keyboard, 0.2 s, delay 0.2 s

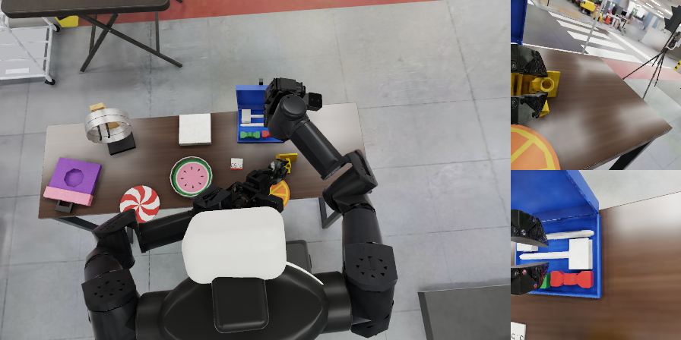R 22 1196 552, -22 97 8, -1 8 -100, 22. L 88 1202 390, 66 44 61, 5 79 -61, 19. Camera 1269, -1 95 30, 100 1 0

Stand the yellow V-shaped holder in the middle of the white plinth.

L> a13 r24 s2 k4 q4 l3 x19
